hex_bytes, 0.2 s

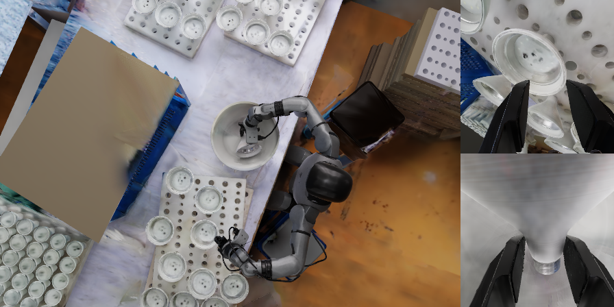R 63 1464 203, -17 90 -41, -98 -20 -2, 32. L -49 1292 -240, -44 88 16, 54 40 -74, 33. Camera 1504, 0 100 8, 100 0 0

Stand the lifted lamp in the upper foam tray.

8918476C77F87F87F9FFF8F37217948AF8BB89B942
